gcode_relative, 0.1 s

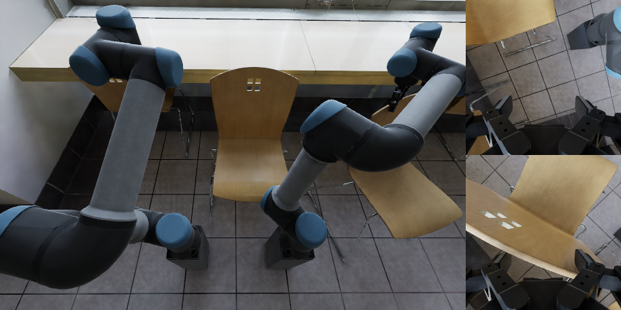R 469 -651 83, -12 -25 -96, -72 69 -9, 85. L 340 316 168, 0 0 -100, -94 34 0, 84. Camera -192 48 684, 55 -1 -83, 0 -100 1

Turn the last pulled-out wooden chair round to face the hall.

T1 G91 G1 X1.8 Y-2.3 Z-0.1 A0.0 B-0.1 C-0.4 S84.9
T2 G91 G1 X0.0 Y0.0 Z0.0 A0.0 B0.0 C0.0 S84.5
